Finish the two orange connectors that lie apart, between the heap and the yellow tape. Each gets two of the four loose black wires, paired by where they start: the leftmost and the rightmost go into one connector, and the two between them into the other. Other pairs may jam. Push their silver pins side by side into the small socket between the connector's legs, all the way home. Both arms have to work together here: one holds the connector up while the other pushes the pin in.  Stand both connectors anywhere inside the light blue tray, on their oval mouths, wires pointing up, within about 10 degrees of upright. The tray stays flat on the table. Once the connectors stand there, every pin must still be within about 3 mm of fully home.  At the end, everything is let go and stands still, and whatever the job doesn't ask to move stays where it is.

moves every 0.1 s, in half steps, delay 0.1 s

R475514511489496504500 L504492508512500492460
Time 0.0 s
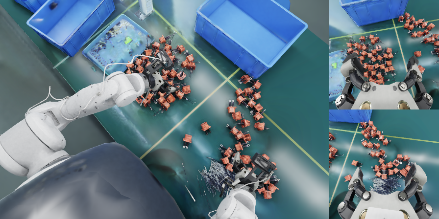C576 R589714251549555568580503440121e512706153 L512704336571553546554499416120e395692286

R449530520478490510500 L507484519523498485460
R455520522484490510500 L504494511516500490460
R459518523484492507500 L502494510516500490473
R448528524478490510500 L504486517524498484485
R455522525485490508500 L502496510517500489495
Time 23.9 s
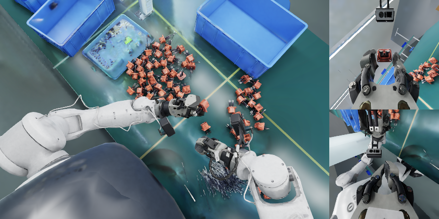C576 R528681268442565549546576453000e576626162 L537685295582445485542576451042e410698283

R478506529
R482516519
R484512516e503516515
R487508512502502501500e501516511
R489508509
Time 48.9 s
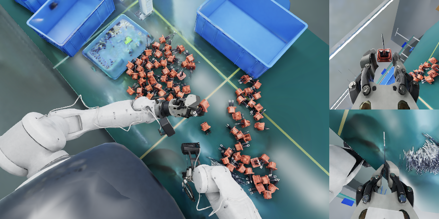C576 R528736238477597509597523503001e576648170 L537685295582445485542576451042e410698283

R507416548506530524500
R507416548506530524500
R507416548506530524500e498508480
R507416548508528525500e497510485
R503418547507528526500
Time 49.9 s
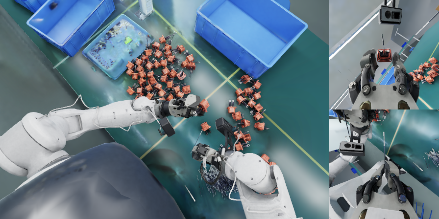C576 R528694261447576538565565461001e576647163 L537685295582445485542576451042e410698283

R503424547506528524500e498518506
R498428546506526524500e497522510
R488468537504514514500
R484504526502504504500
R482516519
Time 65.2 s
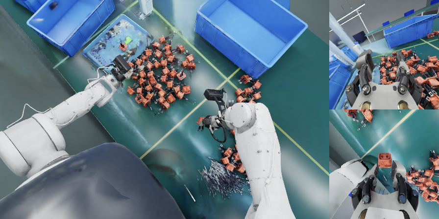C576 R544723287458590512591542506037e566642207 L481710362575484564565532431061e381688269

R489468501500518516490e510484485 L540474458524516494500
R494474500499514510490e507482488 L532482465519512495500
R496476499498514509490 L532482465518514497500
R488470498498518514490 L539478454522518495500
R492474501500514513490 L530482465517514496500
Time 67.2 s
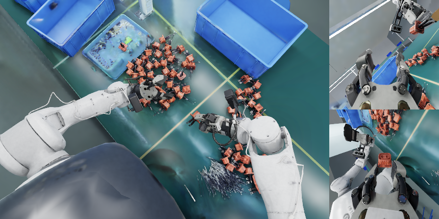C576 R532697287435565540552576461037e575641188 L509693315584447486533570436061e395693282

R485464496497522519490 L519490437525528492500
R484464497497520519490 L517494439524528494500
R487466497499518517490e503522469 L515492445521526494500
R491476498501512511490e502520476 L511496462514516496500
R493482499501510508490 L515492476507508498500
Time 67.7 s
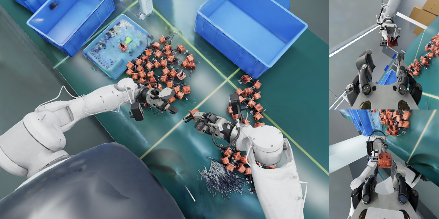C576 R529688287434556551532581452037e576644180 L513691299573448456523580445061e402693289

R493484499499508507490 L520488480e507494516
R494484498499506507490 L518486481501504498500e506494518
R496488499500506506490 L513490482504504498500
R497492500500504503490 L512490489
R497492497499504504490 L511492491503502500500
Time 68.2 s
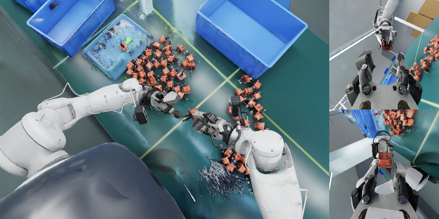C576 R527685287435552555524583449037e576646176 L518689294571449452522582447061e404693291

R498490499 L509492489
R498492499500504503490 L511492491
R497492500500504503490 L509492489501502498500
R498494499 L506494492
R500496500 L503496497
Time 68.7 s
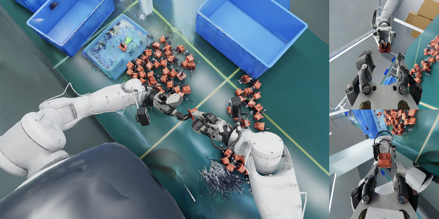C576 R527684287435551556521583448037e576646175 L520688292570450450521582447061e405693291

hold
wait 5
L515492492499498502500
L528484482497496503500
L528480479
L523484482
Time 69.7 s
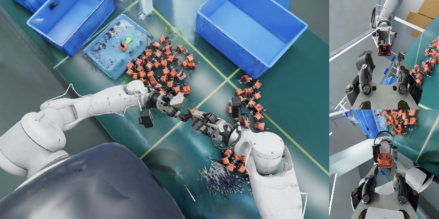C576 R527683287435551557520583448037e576646175 L524686290572450451521582447061e406693291

L517488489
L511490493
L505496497501500498460
L501498498501500498460
L500498500500500500460
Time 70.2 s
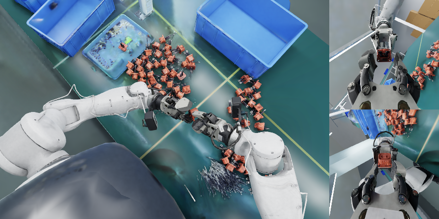C576 R527683287435551557520583448037e576646175 L527683288572450451521582447046e408694291

L500500500500500500460
L500500500500500500460
L499500502500500500460
R500500500500500500520
R500500500500500500520
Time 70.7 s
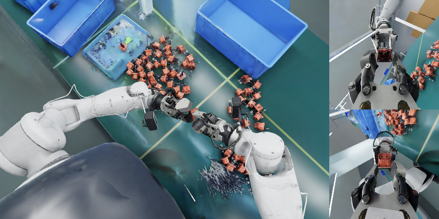C576 R527683287435551557520583448037e576646175 L527683288572450451521582447042e408694291

R500500500500500500517
hold
hold
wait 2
R519486484
R537474468
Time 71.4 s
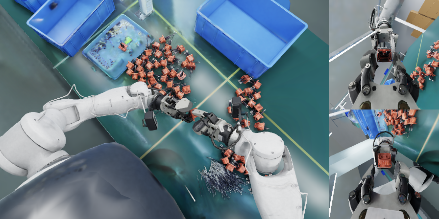C576 R527683287435551556520583448055e576646174 L527683288571450451521582447042e408694291

R542490459501494493500
R531514453499488486500
R518540450497484482500 L506502502497494500490
R513552451497482479500 L510502506497490500490
R505546460496486483500 L509502502498492499490
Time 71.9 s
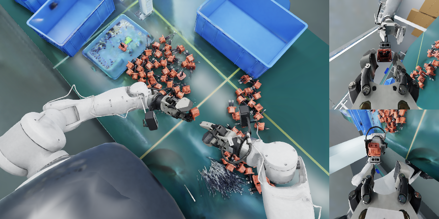C576 R534686276435558550534580451055e577643168 L527684289573450454523582447042e408694290

R507544461497486482500e499508489 L509500505497492497490
R506552455497482479500e499510486 L510502506496490499490
R502546460497484485500 L509502505497490500490
R502546460497484485460 L509502505497490500490
R505554454495482481460 L512500505497490497490
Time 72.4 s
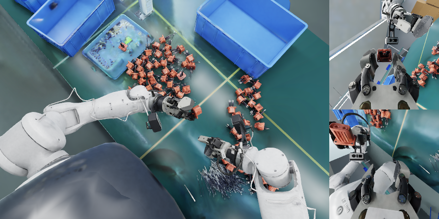C576 R536700264440570538555571456043e577643165 L530684291577449462528580447042e408695287

R505548460496484483469 L510500503497490497490
R505546460496484483487 L510502506497490500490
R507552454497482479500 L510502506497490500490
R505546457496484483500 L509500505497492497490
R505546457497484485500 L510500503497490497490
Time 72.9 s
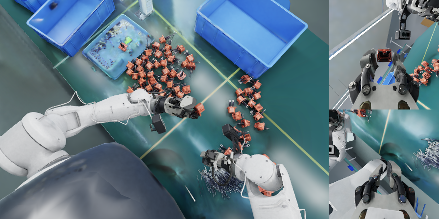C576 R538712254447580528571560464012e576643163 L532684292579447469532579448042e409697285

R506552455498482480500 L510502506497488500490
R504546459496486483500 L509502505497492500490
R504546459496484483500e497514487 L509500505496492499490
R506552455497482479500e496516486 L510502506496488499490
R501546459497484485500 L510502503498490499490
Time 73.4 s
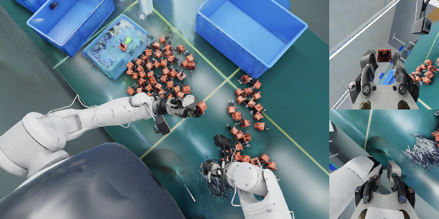C576 R541724244459589519585545475012e576644160 L535685294581446477537578449042e410698282

R501546459497484485500 L510500503498492499490
R505554454497482482500 L510500506496490499490
R500548456496484483500 L510502506496490499490
R502548457496486483500 L504502501
R505554454497484482500
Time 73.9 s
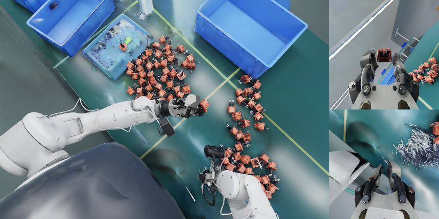C576 R542736234471595512595530488012e575646157 L537685295582445485542576451042e411699279

R502548457496484483500
R500548456496484483500
R502548457496484483500e495520491
R499546457496486486500e493520489
R498528475498492493500
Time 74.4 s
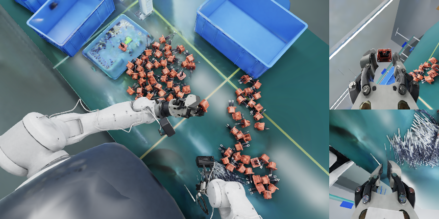C576 R544748223486599507599514502012e575649156 L537685295582445486542576451042e411699279

R500522479498494493500
R502524479498492490500
R498524477498494493500
R499520483500494494500
R500516484498496496500
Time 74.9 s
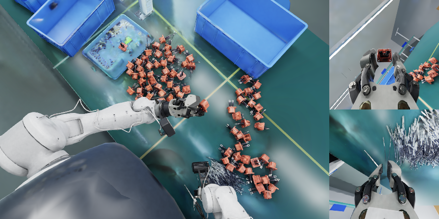C576 R545754219493600505599507509012e574650155 L537685295582445486542576451042e411699279

R499514486498496496500
R502512488498496496500
R499512489498496496500
R499514489500496494500
R498510490
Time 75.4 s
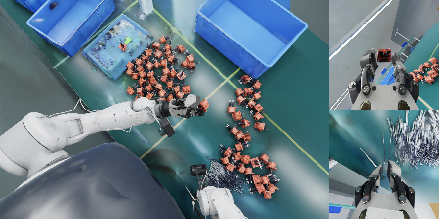C576 R546757216497600504599502513012e574651155 L537685295582445486542576451042e411699279

R497504495
hold
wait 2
R500516497
R498532496
R498532496
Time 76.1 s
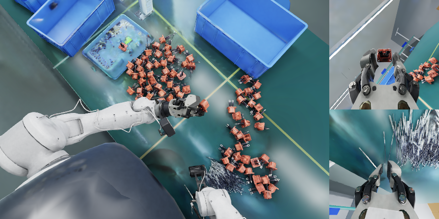C576 R545759215498600504599502513012e574652156 L537685295582445486542576451042e411699279

R500526497
R500518500
R500516497
R500508500
R500508500
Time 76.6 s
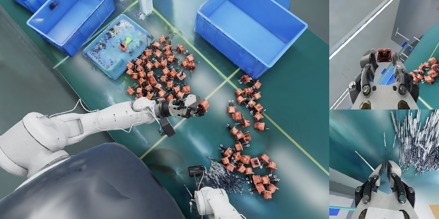C576 R545764215498600504599502513011e574654157 L537685295582445486542576451042e411699279

R501504498500500500488
R504504498500500500488
R504500495
R503498497
R503486497
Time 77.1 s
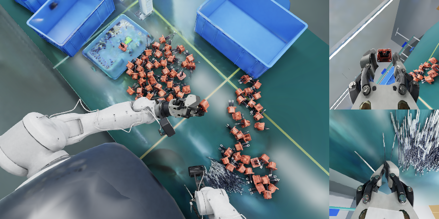C576 R545764215498600504599502513001e574654157 L537685295582445486542576451042e411699279

R501476498
R502448504500502503500
R501424508
R499414536504512511500
R491414555506522521500e499488483
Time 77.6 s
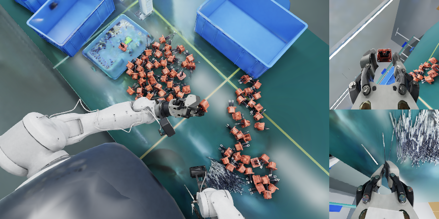C576 R544753215494600503599505511001e574650154 L537685295582445486542576451042e411699279

R494414566509524523500e499494489
R488418563508526525500
R490418562508526525500
R494416566509526523500
R494416566508526522500
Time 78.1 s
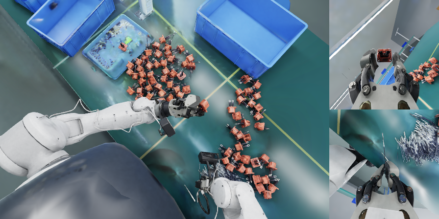C576 R538730231471595513594531487001e574647153 L537685295582445486542576451042e411699279

R493416564506526524500
R490416565508526525500
R490416565508526525500
R490416565508526525500
R490416565508526525500
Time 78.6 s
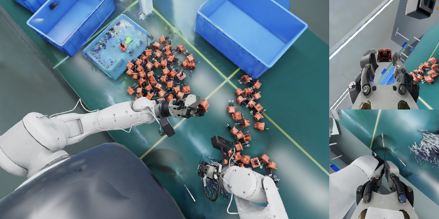C576 R534711245455586525581551470001e575646155 L537685295582445486542576451042e411699279

R490416565508526525500
R488416563508526525500e501516517
R488416563508526525500e500520518
R484418562509526526500
R484424562508524525500
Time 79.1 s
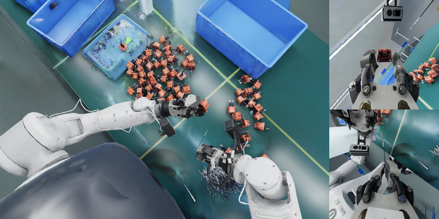C576 R530687263444570544554571455001e575648161 L537685295582445486542576451042e411699279

R483432561506522524500
R480470546504514514500
R481502529502504504500
R482516519
R486512517
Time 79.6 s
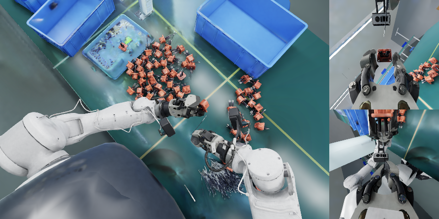C576 R525681274442563552542578453001e575651166 L537685295582445486542576451042e411699279

R488512511
R491510511
R492510509500502503500e503490505
R492508509e503488505
R495508509
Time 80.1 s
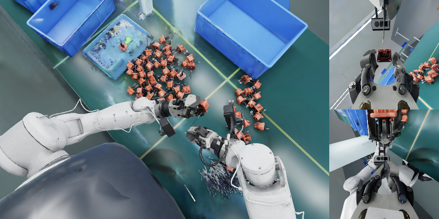C576 R522683276442562553540578452001e575652169 L537685295582445486542576451042e411699279

R495504509
R496500505
hold
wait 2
R496502507497510503500
R493504515493518505500
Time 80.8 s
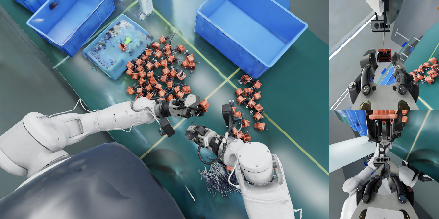C576 R522684278443562554539578451001e575651170 L537685295582445486542576451042e411699279

R487506512493512505500
R487506512497506503500
R494506510e504484508
R498504509e506476505
R509502511
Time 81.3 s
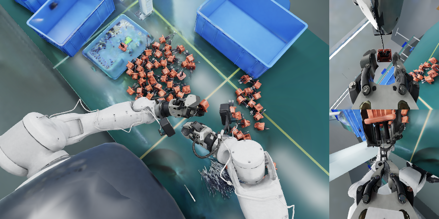C576 R519686281445562556532577446001e575653172 L537685295582445486542576451042e411699279

R512500510
R509500511
R512500513
R512500513e504478508
R512500513e504474508
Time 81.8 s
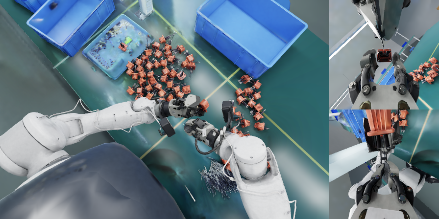C576 R522686284445562556532577446001e576650174 L537685295582445486542576451042e411699279

R511500509
R511498509
R511498509
R512498510
R509498508
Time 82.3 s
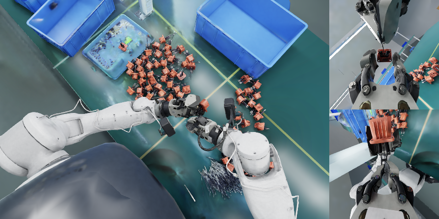C576 R523686286445563555533577445001e576647175 L537686296583445486542576451042e411699279

R508498506e502488501
R503498503e503488500
R504498501
R504498501
R503498503
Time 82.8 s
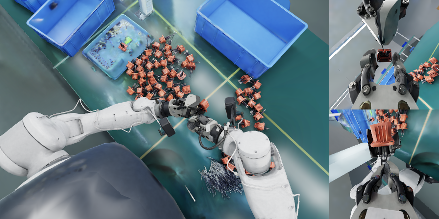C576 R524686286445563555533577445001e576646176 L537685295582445486542576451042e411699279

hold
hold
hold
R502500501500502500514
R502500501500502500512
R501500498500500500508
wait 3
